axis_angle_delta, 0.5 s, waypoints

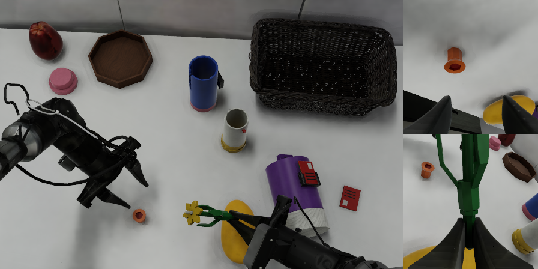R 239 -58 112, 48 79 -39, 84 -29 45, 9. L 280 131 90, -20 -50 -84, 82 -56 13, 43. Camera 16 -16 951, 41 3 -91, 7 -100 0

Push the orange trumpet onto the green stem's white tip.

right rotation: -0.09 -1.00 -0.03 0.1; gripper: 0.0
left position: -0.4 1.4 -2.3; rotation: 0.05 0.99 -0.13 5.9; gripper: 4.2
